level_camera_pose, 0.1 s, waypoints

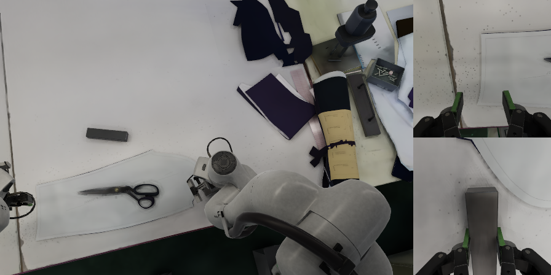R 50 1250 190, 1 100 -1, -50 1 87, 38. L -607 1139 101, 0 100 0, 98 0 22, 62. Camera 1267, 0 96 28, 100 0 0
R512813297501600499450501587038 L348785275500600500598500522062

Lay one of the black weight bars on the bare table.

R512804298500600500451500587000 L348785275500600500598500522061
